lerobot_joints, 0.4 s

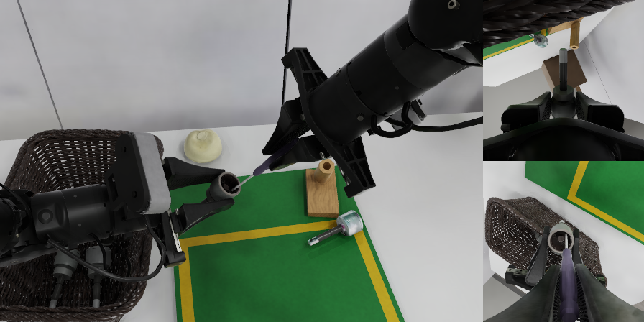R joints 20 93 -77 28 54 73, 353 -98 236, 28 51 -81, -84 -28 -46, 10. L joints -23 118 -62 62 -56 -6, 383 -33 157, 29 -93 -24, 90 17 41, 30. Camera 5 -9 583, 70 -10 -71, -14 -99 0
{"right_j1.pos": 20.3, "right_j2.pos": 93.0, "right_j3.pos": -76.8, "right_j4.pos": 27.6, "right_j5.pos": 53.7, "right_j6.pos": 72.8, "right_grip.pos": 10, "left_j1.pos": -22.9, "left_j2.pos": 118.5, "left_j3.pos": -61.9, "left_j4.pos": 61.6, "left_j5.pos": -56.1, "left_j6.pos": -5.6, "left_grip.pos": 30}

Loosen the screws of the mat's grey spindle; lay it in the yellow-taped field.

{"right_j1.pos": 20.7, "right_j2.pos": 93.5, "right_j3.pos": -76.3, "right_j4.pos": 27.9, "right_j5.pos": 52.6, "right_j6.pos": 72.4, "right_grip.pos": 0, "left_j1.pos": -22.9, "left_j2.pos": 118.5, "left_j3.pos": -61.9, "left_j4.pos": 61.5, "left_j5.pos": -56.1, "left_j6.pos": -5.6, "left_grip.pos": 0}
